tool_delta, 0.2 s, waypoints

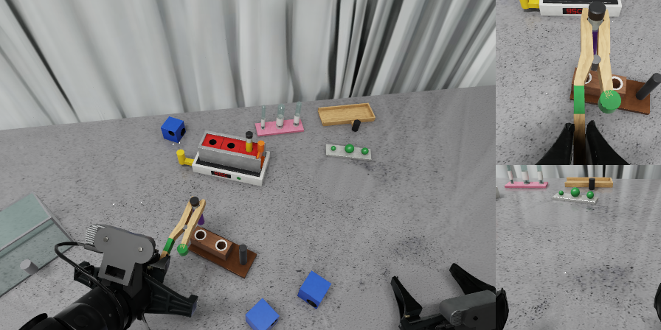R 307 602 214, -19 25 95, 98 -3 20, 100. L -133 517 207, 23 65 73, 96 -3 -28, 8. Camera 657, 0 80 60, 100 0 0

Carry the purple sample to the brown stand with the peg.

R500500500500500500500 L480499514502495502492
